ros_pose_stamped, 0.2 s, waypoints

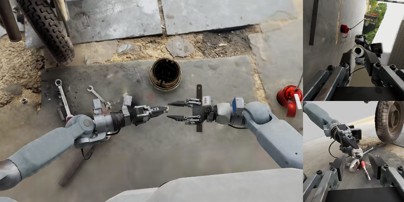R 332 -33 234, 18 98 -7, 96 -19 -22, 47. L 335 -10 236, 16 -97 -18, 18 -15 97, 24. Camera 110 57 1192, 26 -3 -96, -10 -99 0
right_pose: {position: {x: 0.3321, y: -0.0328, z: 0.2344}, orientation: {x: -0.610, y: -0.403, z: -0.473, w: 0.491}}
right_gripper: {position: 0.0471}
left_pose: {position: {x: 0.3352, y: -0.0098, z: 0.2364}, orientation: {x: 0.758, y: 0.123, z: 0.005, w: 0.640}}
left_gripper: {position: 0.0237}

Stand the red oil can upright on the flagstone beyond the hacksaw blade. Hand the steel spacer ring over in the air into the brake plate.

right_pose: {position: {x: 0.3340, y: -0.0274, z: 0.2346}, orientation: {x: -0.611, y: -0.401, z: -0.475, w: 0.490}}
right_gripper: {position: 0.0465}
left_pose: {position: {x: 0.3353, y: -0.0097, z: 0.2364}, orientation: {x: 0.759, y: 0.124, z: 0.005, w: 0.640}}
left_gripper: {position: 0.0000}
